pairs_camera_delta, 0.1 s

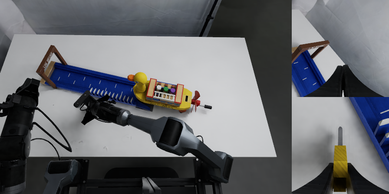R -254 51 834, -48 -1 88, 60 -73 32, 14. L -360 -43 545, -23 -74 63, 66 -60 -46, 0. Camera 851, 2 -38 -92

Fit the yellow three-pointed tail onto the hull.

R: position x=-1 y=-4 z=-11 rotation rx=+0.5 ry=-0.8 rz=+0.0 grip=-14 | L: position x=+0 y=+0 z=+0 grip=+1
